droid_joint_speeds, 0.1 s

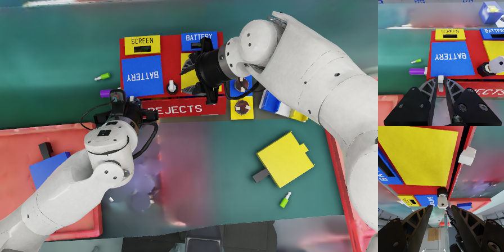R joints 23 -85 -67 -70 -78 14 -46, 476 52 181, -6 66 -75, -100 -9 0, 41. L joints 65 -42 -48 -121 -106 35 78, 433 185 129, 57 3 -82, 5 -100 0, 10. Camera 301 -1 868, 9 5 -99, 0 -100 -5

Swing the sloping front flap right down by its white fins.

[0.02, 0.01, 0.00, -0.02, 0.00, 0.00, 0.00, 0.50, -0.14, 0.09, 0.17, 0.00, -0.05, -0.11, -0.04, 0.96]
